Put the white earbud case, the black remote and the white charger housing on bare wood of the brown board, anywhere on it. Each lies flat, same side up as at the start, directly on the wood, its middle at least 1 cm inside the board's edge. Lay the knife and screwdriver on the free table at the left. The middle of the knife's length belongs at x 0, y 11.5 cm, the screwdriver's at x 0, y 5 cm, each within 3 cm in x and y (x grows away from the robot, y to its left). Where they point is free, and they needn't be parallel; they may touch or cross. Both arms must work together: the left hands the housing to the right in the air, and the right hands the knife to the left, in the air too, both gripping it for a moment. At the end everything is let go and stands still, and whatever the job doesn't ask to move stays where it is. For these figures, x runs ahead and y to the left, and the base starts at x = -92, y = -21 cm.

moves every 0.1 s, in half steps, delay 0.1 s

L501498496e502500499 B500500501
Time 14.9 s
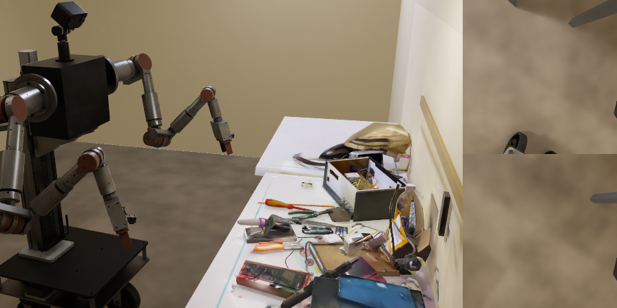C520 R418697602528595488530480407072e339674593 L495697813527596490530482406072e420680810 E500537

L507492485497502499500e506498500
L514488467495502498500e512494498
L518480451493502498500e518490496
L519474436489502500500e523486494
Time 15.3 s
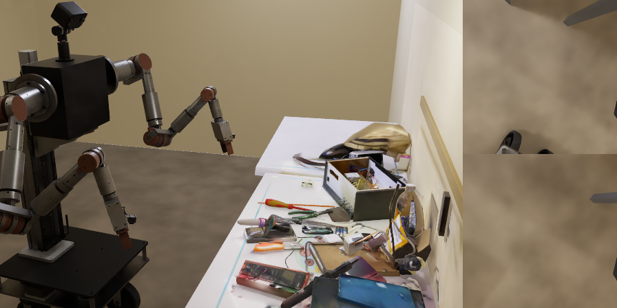C520 R418697602528595488530480407072e339674593 L497696808527595487531479407072e421679809 E500537

L521468422487502500500e526484490
L520464414487502500500e528482490
L516460405487502500500e532478488
L510456399488502502500e534476488
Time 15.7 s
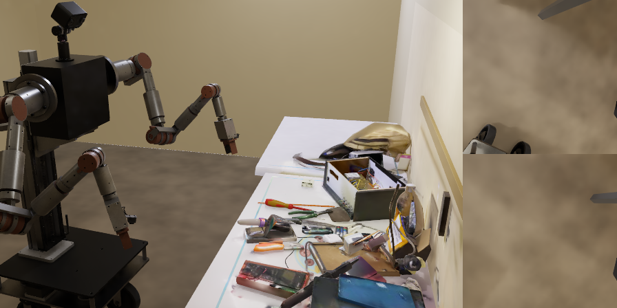C520 R418697602528595488530480407072e339674593 L501689787526594476532469410072e428674806 E500537

L503454392489502506500e538472488
L497452393489502506500e539468486
L489452393490500508500e539466486
L480454399493498511500e539462486
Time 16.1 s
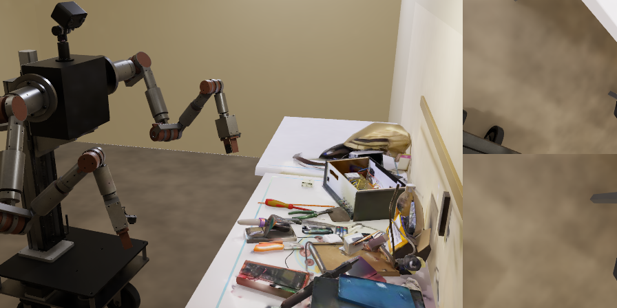C520 R418697602528595488530480407072e339674593 L500679764520593468536463414072e436667803 E500537

L473456403498498511500e539458484
L469458409500498511500e539458486
L464462419502496512500e538456486
L460468430505492513500e535454485
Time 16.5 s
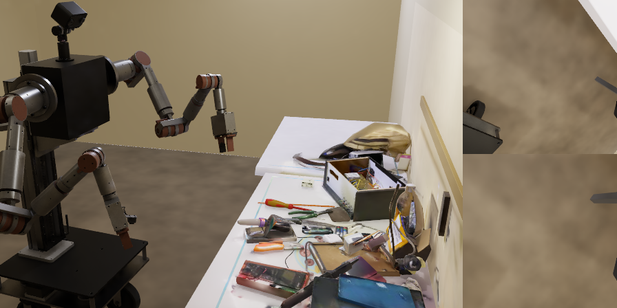C520 R418697602528595488530480407072e339674593 L493671743511594468544466417072e444658800 E500537

L459472440509490512500e533454486
L458478449510488511500e532452488
L460482459512486510500e530454489
L464486471514486510500e526454489
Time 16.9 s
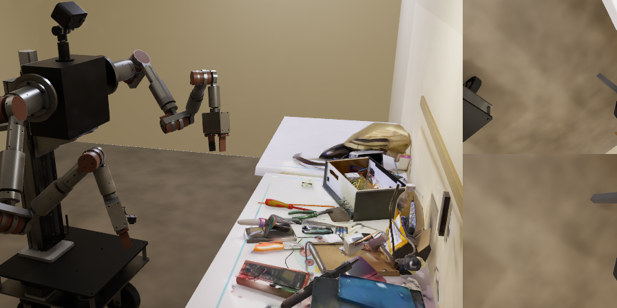C520 R418697602528595488530480407072e339674593 L483666732504597475556477421072e450649797 E500537

L468488477515484507500e524454489
L471492485515484505500e523458492
L474494492517484505500e519460493
L478496497516482503500e517462494
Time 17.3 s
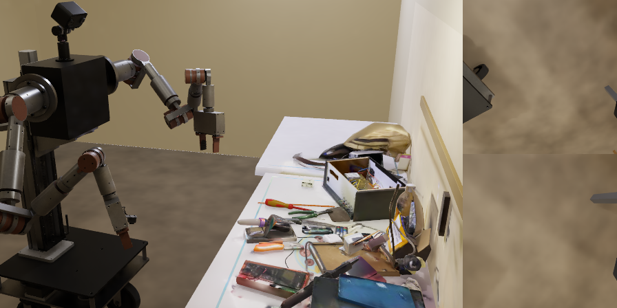C520 R418697602528595488530480407072e339674593 L476664728500599487568490428072e455640795 E500537

L484496502513482502500e513468495
L487498505513486502500e511470496
L491498503511488500500e509472497
L493498505508490499500e508478497
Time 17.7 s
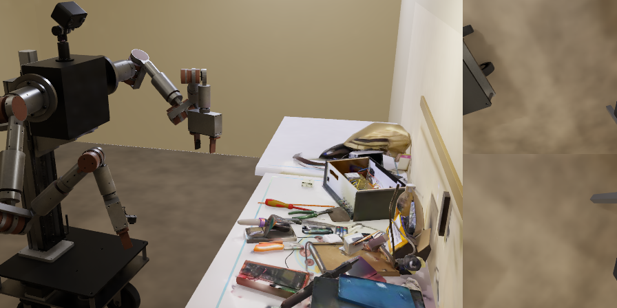C520 R418697602528595488530480407072e339674593 L473664728500600495577497436072e457634793 E500537

L496500506506492500500e506486498
L499500504504496501500e504490499
Le502494499
hold
